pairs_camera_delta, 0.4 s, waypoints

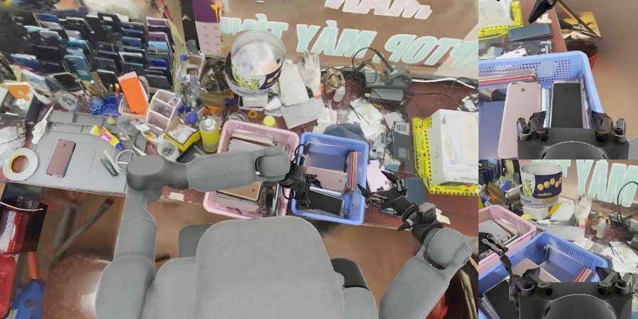R 416 60 1127, -37 -52 77, 88 -45 11, 89. L 268 131 1213, 63 41 66, -29 91 -28, 75. Camera 1322, 0 -29 -96

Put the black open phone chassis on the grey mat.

L: position x=+16 y=+6 z=+9 rotation rx=+0.2 ry=-0.2 rz=-0.1 grip=+1
